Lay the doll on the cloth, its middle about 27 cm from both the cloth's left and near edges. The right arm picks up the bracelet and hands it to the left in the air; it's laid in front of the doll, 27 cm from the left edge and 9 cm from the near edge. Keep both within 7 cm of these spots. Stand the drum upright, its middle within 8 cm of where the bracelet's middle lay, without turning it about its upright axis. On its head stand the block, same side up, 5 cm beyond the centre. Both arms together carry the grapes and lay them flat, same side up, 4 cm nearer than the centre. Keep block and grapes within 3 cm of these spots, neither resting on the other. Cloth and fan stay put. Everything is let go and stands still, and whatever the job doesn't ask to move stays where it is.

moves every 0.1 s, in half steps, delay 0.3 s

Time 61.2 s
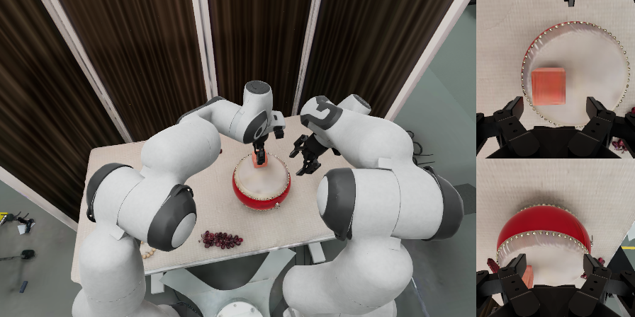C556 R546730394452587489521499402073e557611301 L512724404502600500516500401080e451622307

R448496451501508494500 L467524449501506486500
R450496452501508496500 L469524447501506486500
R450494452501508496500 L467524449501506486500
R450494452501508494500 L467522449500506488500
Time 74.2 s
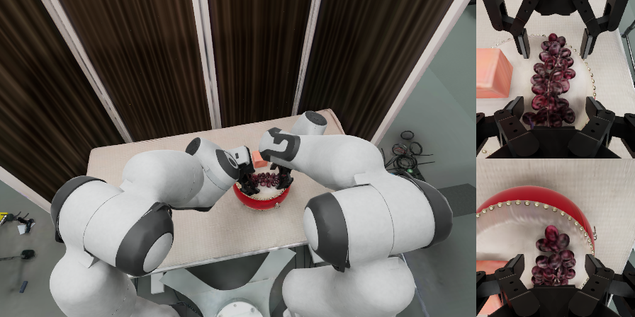C556 R528739385472596495518500402077e550609293 L510738382557581510517500402079e443614294

R502492500 L498492500
R504484501 L496484499
R508462500 L490464498
R512448500 L484450497
R520438502 L480440496
R524438503 L478438496
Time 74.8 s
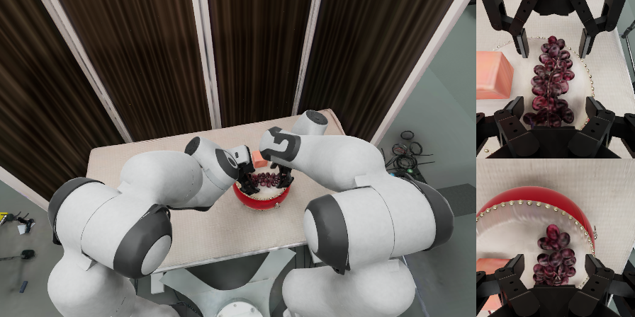C556 R528737385472596496518501402077e550608291 L510736382558581510517500402079e442613292

R526440503 L475442493
R526440503 L472442495
R526444503 L472446495
R526446503 L476448496
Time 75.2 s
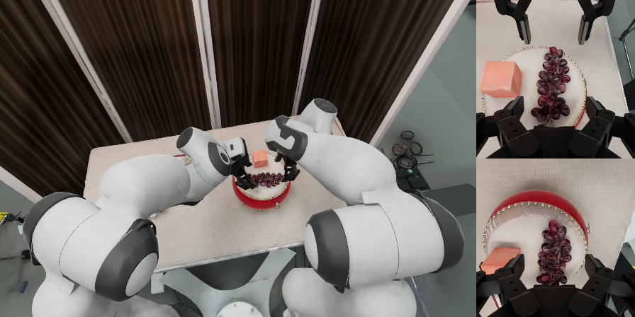C556 R532725386472596496518501402077e549607284 L506724382558581510517500402079e439610284

R518462501 L484464497
R510476500 L489478496
R504494499 L494496499
R504498499
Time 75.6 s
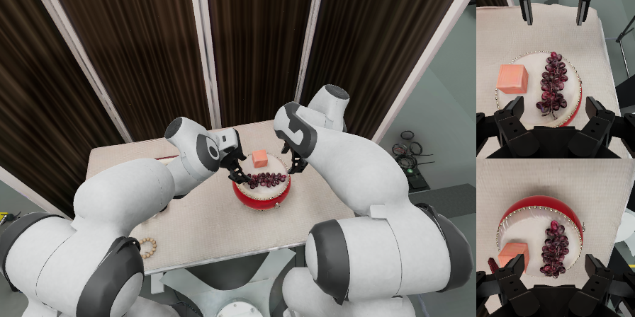C556 R537713387472596496518501402077e549607279 L501712381558581510517500401079e435608276

R504498499
hold
hold
hold
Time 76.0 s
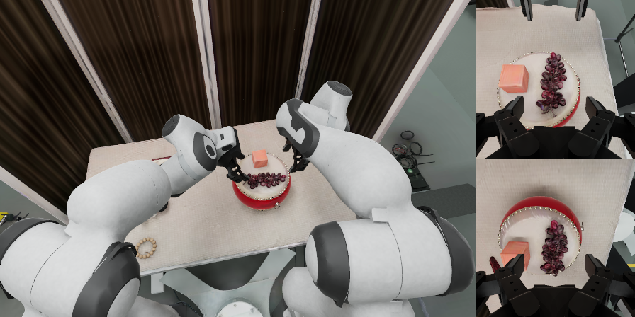C556 R537711387472596496518501402077e549607278 L500711380558581510517500402079e434608274

hold
hold
hold
hold
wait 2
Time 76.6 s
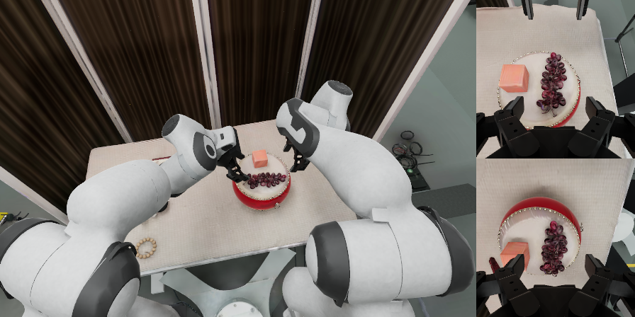C556 R538711387472596496518501402077e549607278 L500711380557581510517500402079e434608274

hold
hold
hold
hold
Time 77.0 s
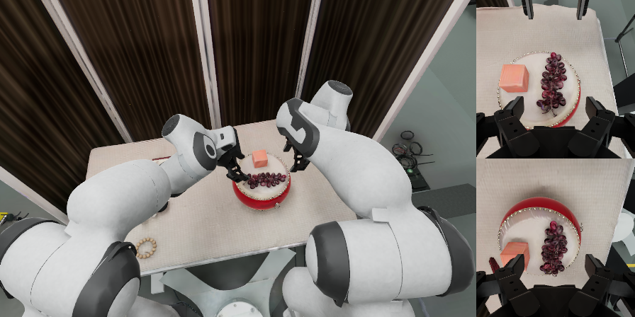C556 R538711387472596496518501402077e549607278 L500711381557581510517500402079e434608274

hold
hold
hold
hold
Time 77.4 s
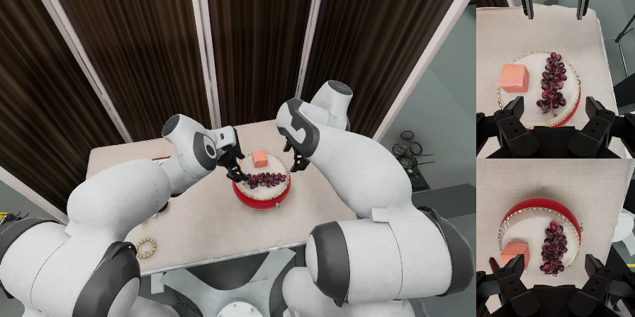C556 R538711387472596496518501402077e549607278 L500711381557581510517500402079e434608274

done
